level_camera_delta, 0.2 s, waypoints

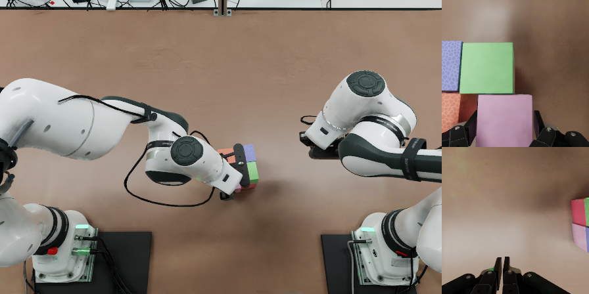R 289 841 331, 0 100 0, -100 0 1, 7. L 27 921 236, 30 95 4, 13 -1 -99, 69. Camera 1022, 0 93 36, 100 0 0

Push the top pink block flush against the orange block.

R500500500499500500493 L498499501500499500499
